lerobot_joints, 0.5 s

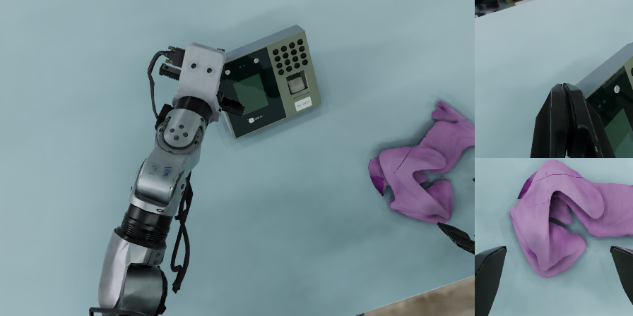R joints 32 -49 -36 -10 29 13 61, 153 -318 66, 59 38 -71, 53 -85 -1, 81. L joints -70 17 -32 28 -41 36 3, 449 -34 118, 75 -51 -41, -57 -82 -1, 0. Camera 168 18 847, 18 -5 -98, -27 -96 0
{"right_j1.pos": 32.3, "right_j2.pos": -48.7, "right_j3.pos": -36.4, "right_j4.pos": -9.5, "right_j5.pos": 28.6, "right_j6.pos": 13.3, "right_j7.pos": 61.4, "right_grip.pos": 99, "left_j1.pos": -70.0, "left_j2.pos": 17.0, "left_j3.pos": -32.5, "left_j4.pos": 28.2, "left_j5.pos": -41.5, "left_j6.pos": 36.0, "left_j7.pos": 3.1, "left_grip.pos": 0}

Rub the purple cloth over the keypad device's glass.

{"right_j1.pos": 25.4, "right_j2.pos": -53.0, "right_j3.pos": -27.1, "right_j4.pos": -6.7, "right_j5.pos": 23.4, "right_j6.pos": 16.6, "right_j7.pos": 58.3, "right_grip.pos": 100, "left_j1.pos": -69.1, "left_j2.pos": 17.0, "left_j3.pos": -32.9, "left_j4.pos": 28.2, "left_j5.pos": -41.8, "left_j6.pos": 37.2, "left_j7.pos": 3.3, "left_grip.pos": 0}
